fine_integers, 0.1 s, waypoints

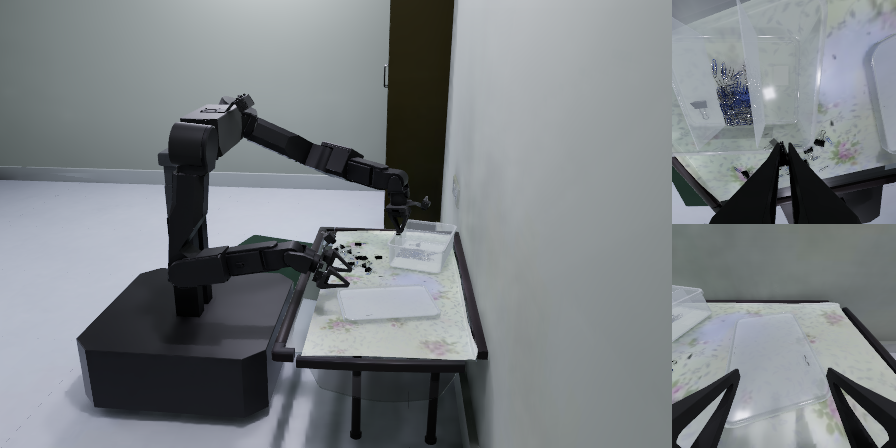R 438 -217 105, 93 1 -37, 2 -100 1, 99. L 583 125 128, 9 -5 -99, -25 -97 2, 10. Camera 598 -1754 828, -12 93 -34, 99 12 0
43814,-21694,10466,-25965,-327,-17614,9918,58337,12526,12787,30784,-3882,1489,973

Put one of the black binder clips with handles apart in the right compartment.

43744,-21748,10189,-25962,-322,-17612,9918,59629,12414,9452,30759,-4491,2392,378
